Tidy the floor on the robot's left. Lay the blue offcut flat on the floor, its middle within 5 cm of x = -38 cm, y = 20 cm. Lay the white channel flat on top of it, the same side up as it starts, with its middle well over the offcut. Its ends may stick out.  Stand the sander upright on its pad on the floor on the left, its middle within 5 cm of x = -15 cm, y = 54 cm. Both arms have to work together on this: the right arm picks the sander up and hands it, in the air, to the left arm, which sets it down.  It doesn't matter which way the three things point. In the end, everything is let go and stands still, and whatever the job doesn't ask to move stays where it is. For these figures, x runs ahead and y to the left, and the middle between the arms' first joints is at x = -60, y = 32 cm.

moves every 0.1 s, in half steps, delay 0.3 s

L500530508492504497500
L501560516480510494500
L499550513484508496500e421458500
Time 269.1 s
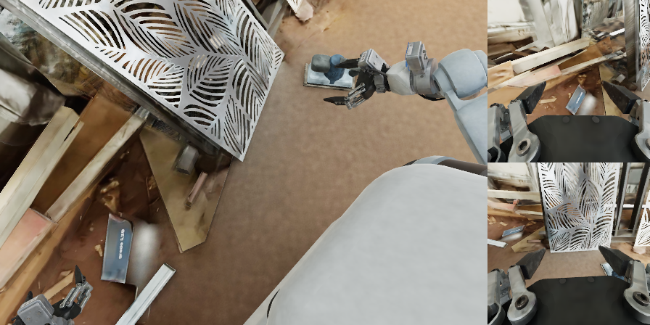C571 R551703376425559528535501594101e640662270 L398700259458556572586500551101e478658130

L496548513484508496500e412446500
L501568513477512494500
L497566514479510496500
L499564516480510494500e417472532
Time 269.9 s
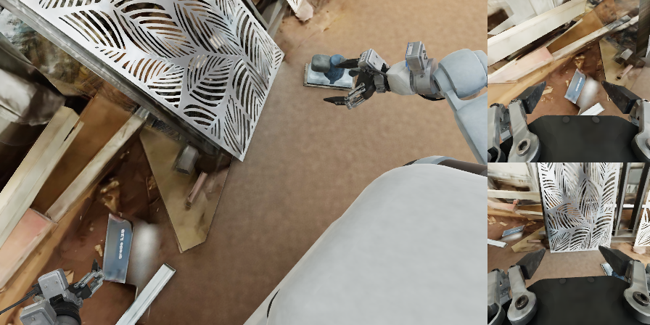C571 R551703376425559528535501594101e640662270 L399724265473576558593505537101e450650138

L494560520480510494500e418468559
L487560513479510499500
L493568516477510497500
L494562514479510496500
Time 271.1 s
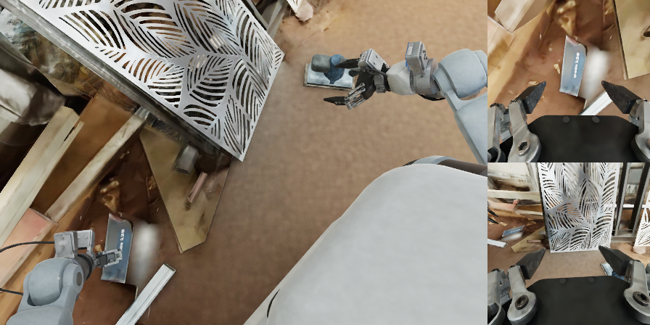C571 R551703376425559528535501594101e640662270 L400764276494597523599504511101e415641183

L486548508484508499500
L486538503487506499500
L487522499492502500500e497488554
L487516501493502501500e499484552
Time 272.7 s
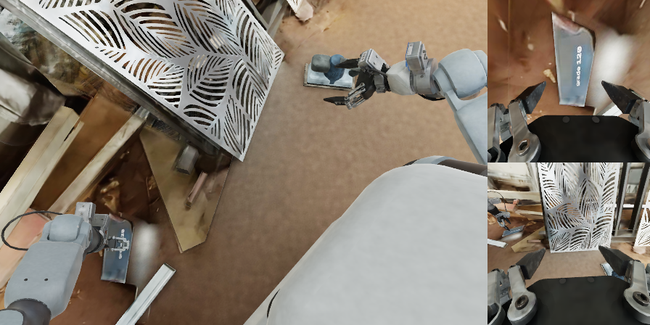C571 R551703376425559528535501594101e640662270 L399784280500600500600500499101e414640224

hold
hold
hold
hold
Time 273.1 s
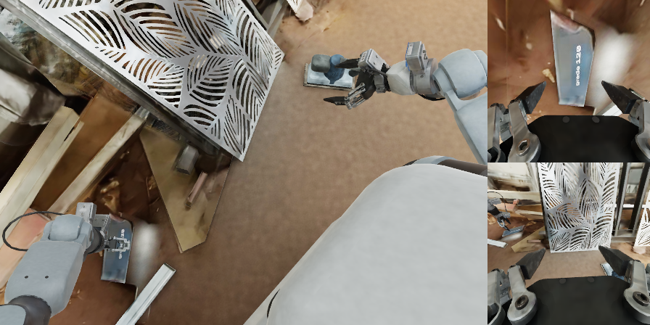C571 R551703376425559528535501594101e640662270 L399784280499600500600501499101e415640226

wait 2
L499518499
L500530497499502499500
L503532492
L500526494
L499522496e510504527
L503522497e510502530
L496516496
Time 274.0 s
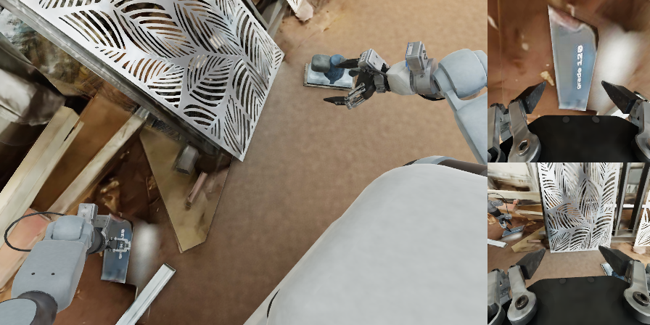C571 R551703376425559528535501594101e640662270 L398789280500600500600500498101e417642228

L494514497
L504518496
L506520497
L503514497e507502518
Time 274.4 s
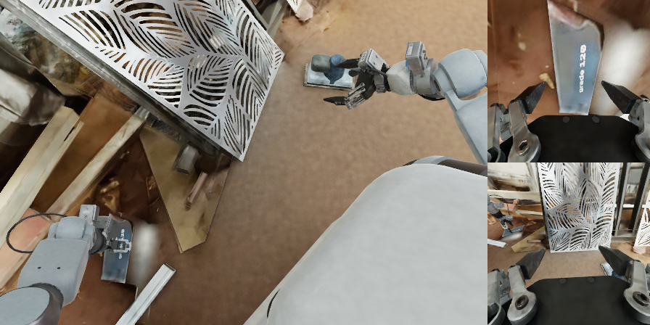C571 R551703376425559528535501594101e640662270 L398792280500600500600500498101e418644232

L503506497500500500460e504496516
L499500499499502501460
L500500500500500500460
L508504497499500499460
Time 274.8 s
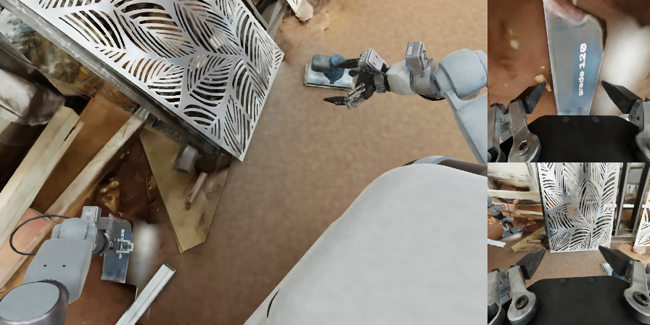C571 R551703376425559528535501594101e640662270 L398795280500600500600500498092e420645234

L507504499500500500460
L507504499500500500460
L507504499
L507504499
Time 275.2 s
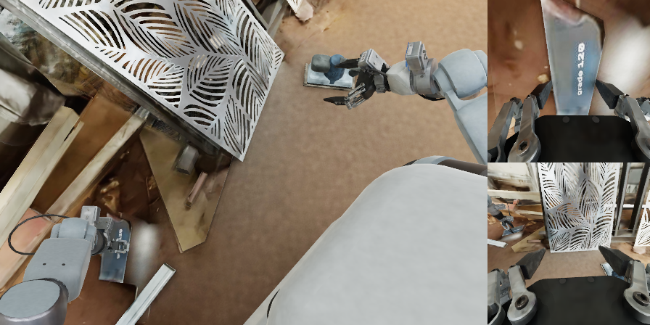C571 R551703376425559528535501594101e640662270 L397795280499600500600501498080e420645234

L507504499
L507504499
L507504499
L507504499
L507504499
L507504499
L507470499
L507436499
L523410509
L544402516501498499490
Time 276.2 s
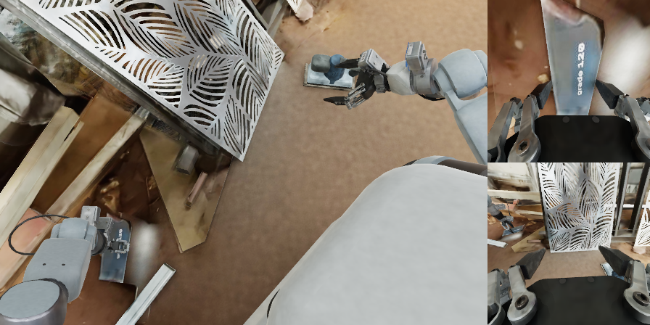C571 R551703376425559528535501594101e640662270 L398793279499600500600501498080e418641233

L576436517501496496490
L582468517501494496490e497462511
L588484511499492496490e503472525
L576488511500494500490
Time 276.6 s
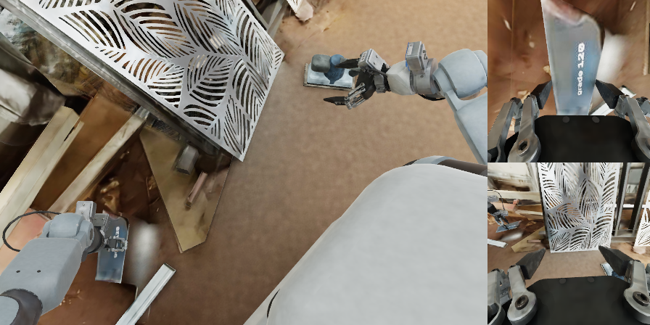C571 R551703376425559528535501594101e640662270 L403776281498600500600502502080e413630229

L576494511500494500490
L583500513500492497490e510496527
L557502509e511488537
L549498507500498500490
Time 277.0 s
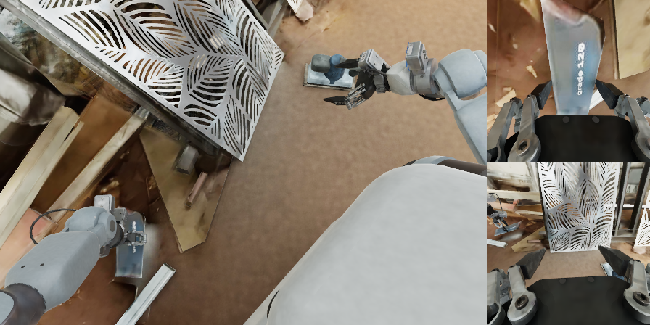C571 R551703376425559528535501594101e640662270 L418774283499600500600502509080e413625231

L554498509499492501490
L583500516500492497490
L559500511e511498525
L554500506500496497490e511498525
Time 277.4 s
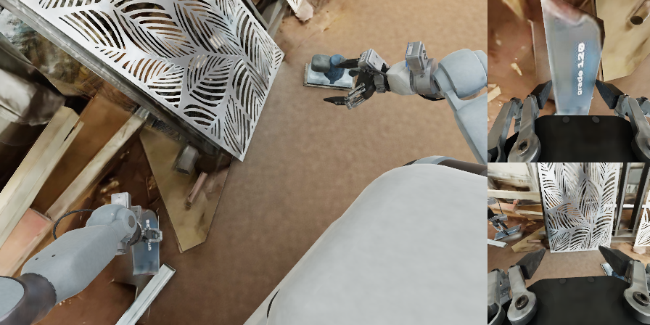C571 R551703376425559528535501594101e640662270 L429775285499600499599501515080e415625236

L558498510500494500490
L579500514501494499490
L559502509
L557500506499496499490
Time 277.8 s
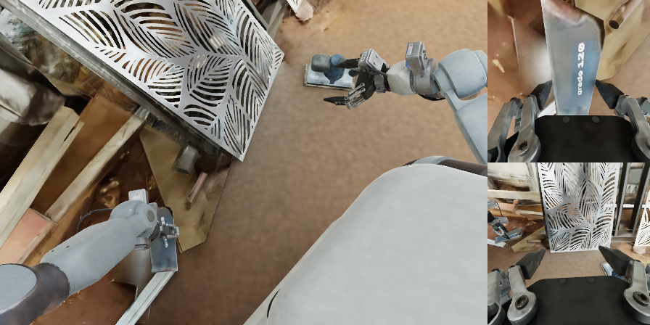C571 R551703376425559528535501594101e640662270 L440775287499600500598501520080e417626240

L561500510500490500490
L588500514500492497490
L557500506e506530497
L554500509501496499490e504536490
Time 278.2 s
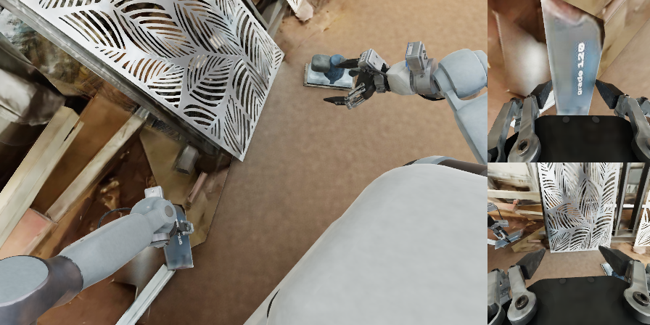C571 R551703376425559528535501594101e640662270 L452775289499600500597501526080e419629243

L564502510501492499490
L589500510500492494490
L559498509e510536496
L551500509500496500490e510544490
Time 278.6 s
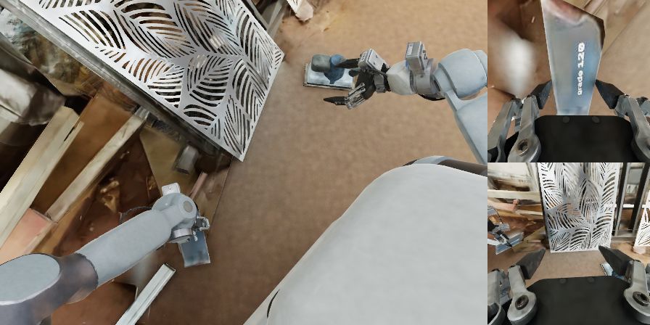C571 R551703376425559528535501594101e640662270 L461775291498600500595502530080e420634244

L565502509500490500490
L589500513501490496490
L555498507
L551498509500496497490e516546490
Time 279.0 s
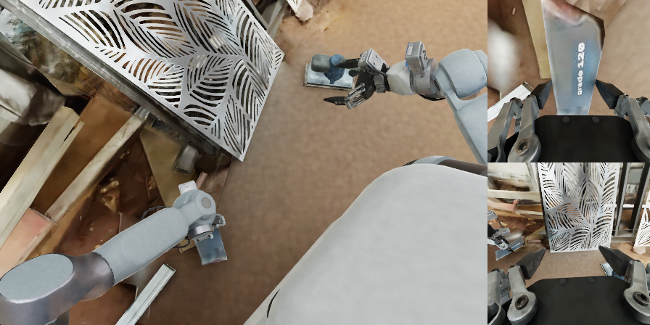C571 R551703376425559528535501594101e640662270 L475776293499600500593502536080e424642245

L562500511500492500490e524560490
L588502511500490497490
L557500509
L549502510e524542496
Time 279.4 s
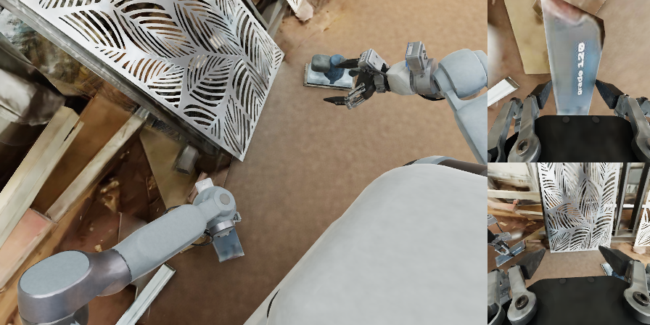C571 R551703376425559528535501594101e640662270 L486776295499600500591501541080e428650246

L557508511500498500490e535556493
L586510510500498494490
L554504509
L534524509e533544490
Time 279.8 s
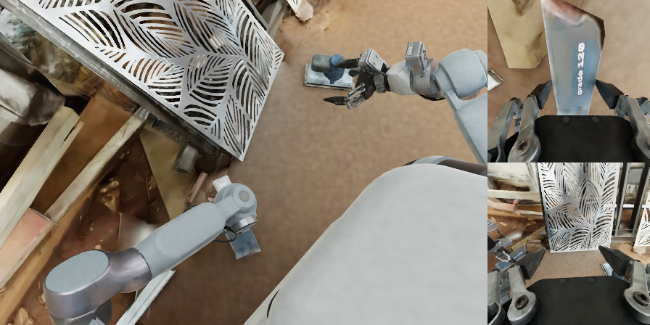C571 R551703376425559528535501594101e640662270 L497777296498600499590502543080e434658247

L531544509e544558484
L548548500
L534532503
L514528506e527534484
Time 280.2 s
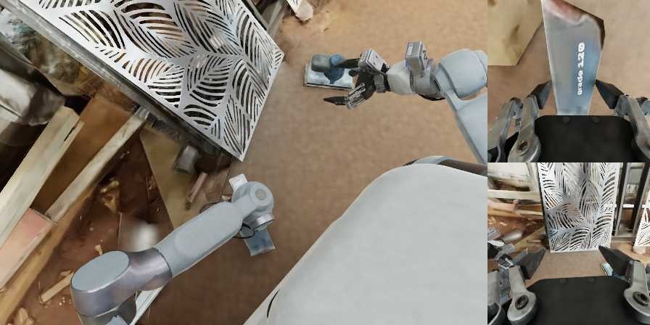C571 R551703376425559528535501594101e640662270 L506782298499600500590501544080e441667247

L506530503e525538475
L508528497
L507522499
L506516503
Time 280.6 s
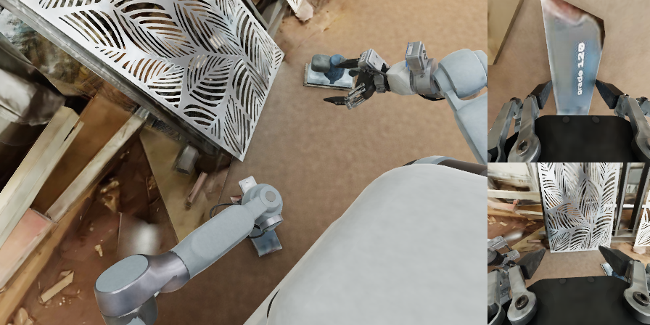C571 R551703376425559528535501594101e640662270 L510788299500600500590500544080e448674245

L507510501e516522482
L506510500e517526475
L508512497
L504514499
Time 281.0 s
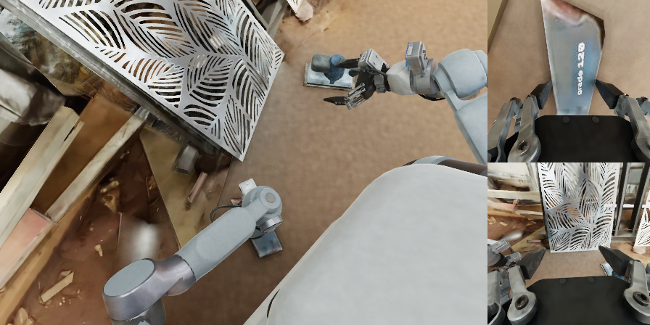C571 R551703376425559528535501594101e640662270 L510792299499600500590501543080e450677243

L503510503
L506504500500500500518e511514489
L507500501500500500518e510512487
L507500499500500497516
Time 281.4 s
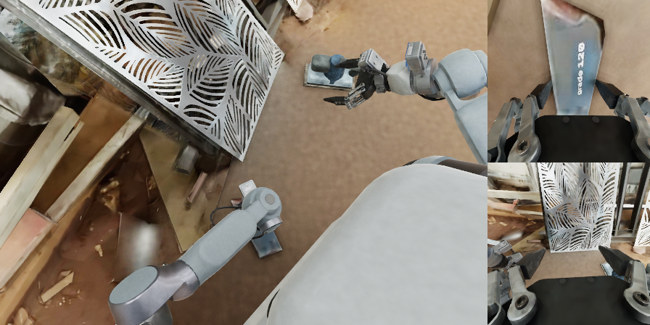C571 R551703376425559528535501594101e640662270 L510794299500600500590500544080e452680240

L501500499500500500506
hold
L506500500
L507500501
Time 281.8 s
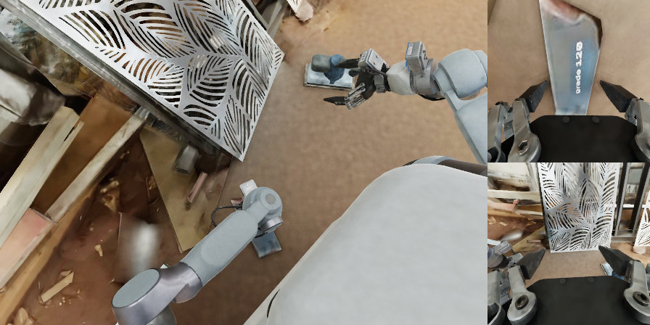C571 R551703376425559528535501594101e640662270 L510795299500600500590501545097e454682239

L506500500
hold
hold
hold
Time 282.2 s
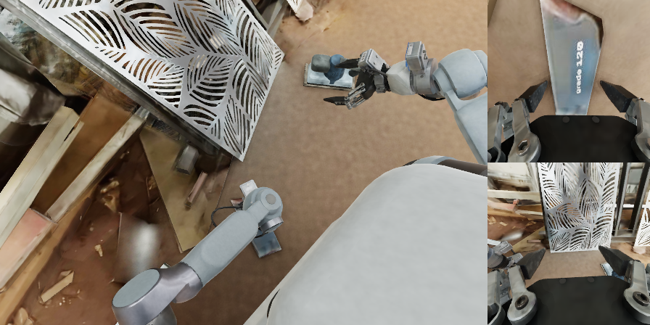C571 R551703376425559528535501594101e640662270 L511795299499600500590501545097e453681239

L501462499
L499424499
L477406491503512497500
L455408475503522497500e426464460
L439444462501524499496e432466455
L449474466501522499500
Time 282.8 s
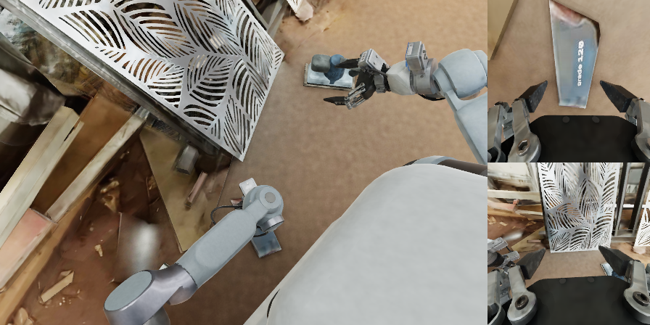C571 R551703376425559528535501594101e640662270 L509783297500600499591500542097e447678237

L445490462500522500500
L463494475500514500500
L460498475500514500494
L453500467501520499494e453450487
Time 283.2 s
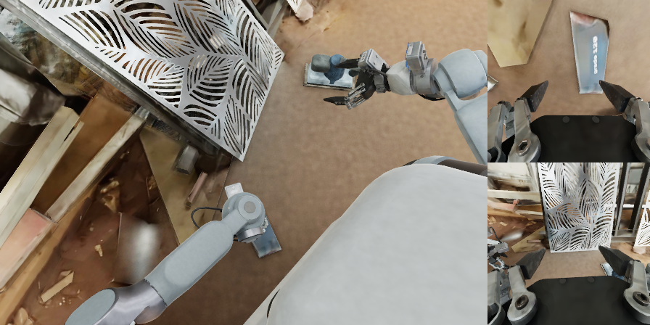C571 R551703376425559528535501594101e640662270 L496776289500600499596500527094e435672229

L434502456501520501495e445438484
L453498473500514503500
L459498470499514501494
L455498466500520497494
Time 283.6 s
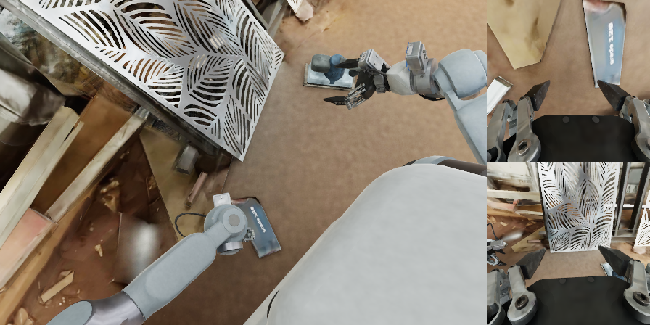C571 R551703376425559528535501594101e640662270 L486777283500600501599500515088e428665225

L436502456500520500500e459436487
L458500472499512501500e470440513
L453498473500514503494
L449500466500520500494
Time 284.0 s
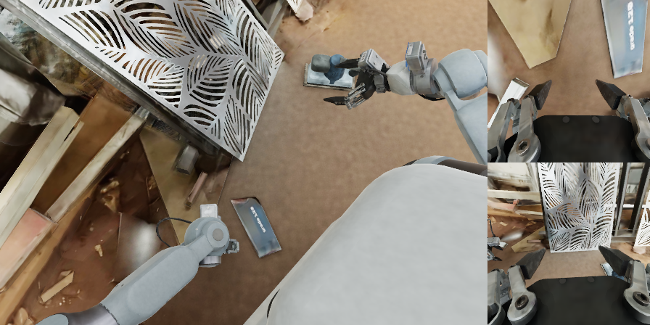C571 R551703376425559528535501594101e640662270 L477777275501600500600499504083e421656221

L438502452497520500500e473442487
L459500470500512500500e482448510
L453498473500514503494
L449500463499520501494
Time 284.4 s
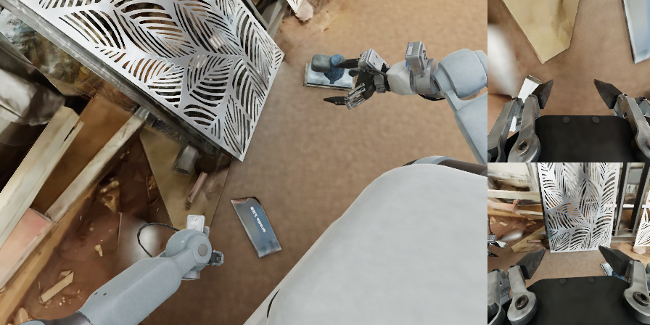C571 R551703376425559528535501594101e640662270 L468777270500600500600500493078e416648219

L435502455499520501500
L456500467499512499500e489452511
L456500467497512500494e491448523
L442500467500518503494
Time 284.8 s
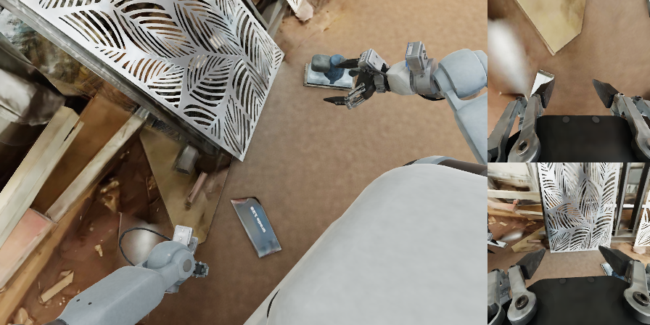C571 R551703376425559528535501594101e640662270 L457778263500600501598500479072e413637219

L431502456500518503495
L455502469499512501500e497464511
L453500473499512501500e497462520
L445500467500520500500
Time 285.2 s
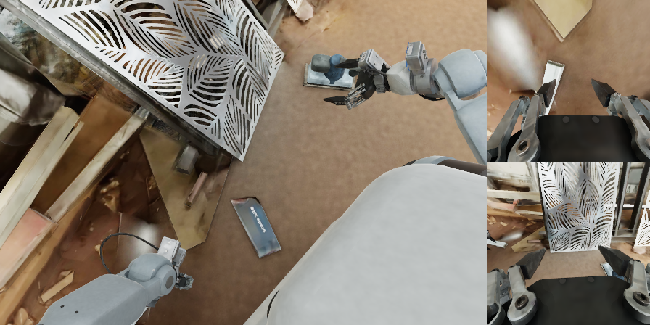C571 R551703376425559528535501594101e640662270 L447778255500600501595500468066e411629219

L426502455499518501500
L451502467499510501500
L452502472500512503500
L452502469500516500500
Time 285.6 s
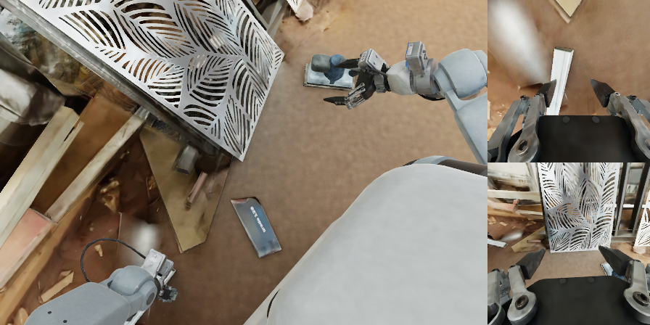C571 R551703376425559528535501594101e640662270 L439778250501600501591499458066e410623219

L443500463499514501500
L451500473500512503500
L469500483499506501500
L476500484499506501500
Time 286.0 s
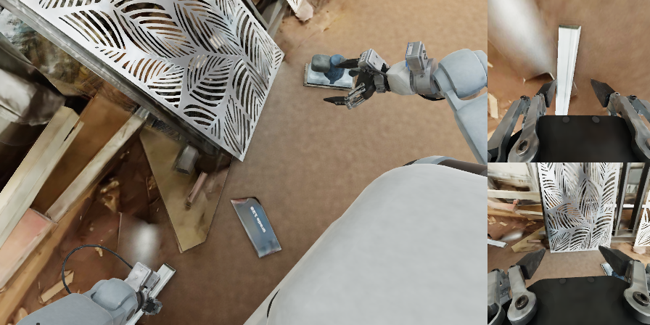C571 R551703376425559528535501594101e640662270 L428779243501600501585500447066e409619217

L477500489500508500500
L477500486
L479500490500504503500
L482500490
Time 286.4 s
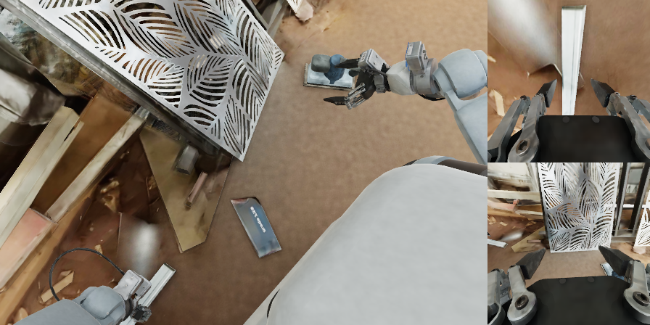C571 R551703376425559528535501594101e640662270 L423779240501600500582500443066e409617216

L486500492500504500500
L483498492
L483498492500504500500
L489498494
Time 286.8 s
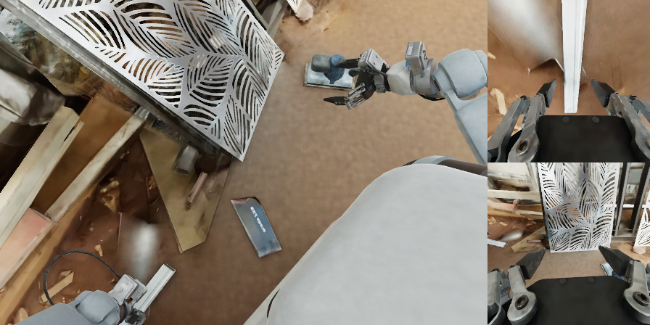C571 R551703376425559528535501594101e640662270 L420779238500600500580500440066e409617216

L493500496
L497500500
hold
hold
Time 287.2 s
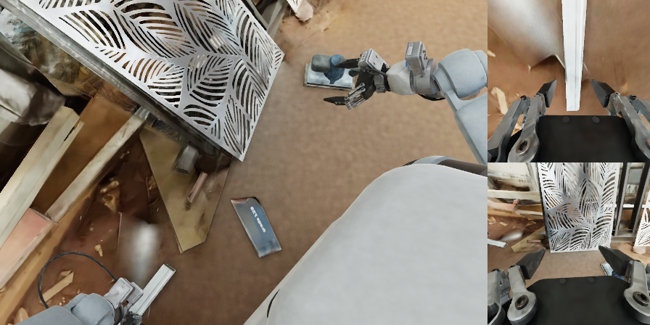C571 R551703376425559528535501594101e640662270 L418779237500600500579500439066e409617216

hold
L501516501
L506532503
L508540503
L504536501
L501526501
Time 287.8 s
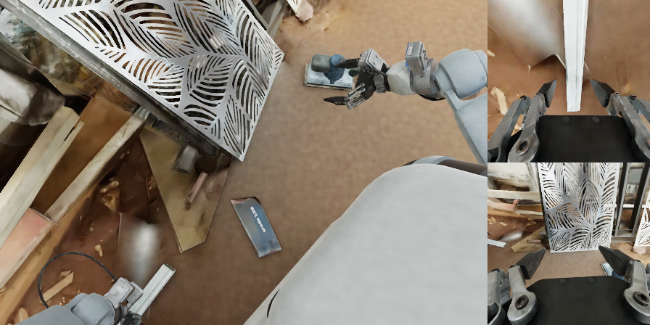C571 R551703376425559528535501594101e640662270 L419782237500600500579500439066e409619217

L501520501
L501518504
L500516503
L500514503
